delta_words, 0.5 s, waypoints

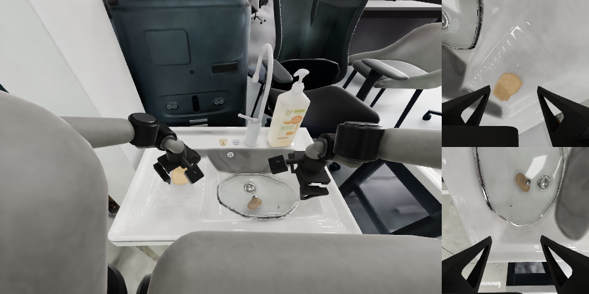R 237 444 274, -1 100 0, 1 0 100, 89. L -140 484 337, -6 100 -2, -73 -5 -68, 89. Base. Camera 500, 0 72 69, 100 0 0

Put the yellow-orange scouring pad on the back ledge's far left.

R right 0 L left 13 down 27 away 43 tipnear 1 cw 34 tipleft 2 close 5 B500500500
